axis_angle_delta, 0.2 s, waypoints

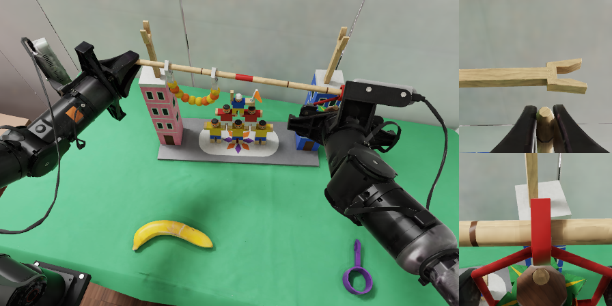R 377 -178 292, 86 2 -51, 2 -100 0, 78. L 379 194 339, 94 -34 0, 0 1 100, 10. Camera 10 -66 724, 49 11 -86, 21 -98 0

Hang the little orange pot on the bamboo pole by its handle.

right position: 0.0 3.3 0.1; rotation: 0.11 -0.32 -0.94 0.3; gripper: 3.7
left position: 0.0 0.0 0.0; gripper: 0.0
